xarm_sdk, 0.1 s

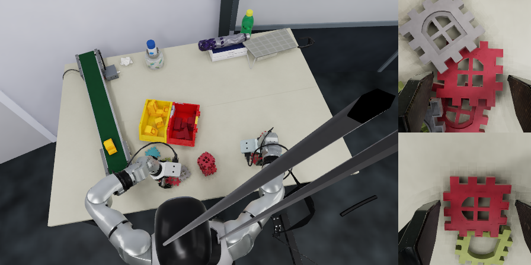R 320 -291 17, 0 15 -99, 99 -10 -1, 62. L 263 53 17, -8 -43 -90, -98 18 0, 63. Camera -29 -40 1004, 44 -3 -90, -9 -100 -1
right.set_servo_cartesian([320.0, -291.0, 17.1, -179.1, -8.4, 83.9])
right.set_gripper_position(646)
left.set_servo_cartesian([262.7, 53.1, 16.5, -179.8, -26.0, -100.3])
left.set_gripper_position(651)

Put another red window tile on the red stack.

right.set_servo_cartesian([318.2, -295.9, 17.8, -179.3, -7.6, 83.3])
right.set_gripper_position(656)
left.set_servo_cartesian([262.5, 52.9, 16.6, -179.8, -26.0, -100.3])
left.set_gripper_position(658)
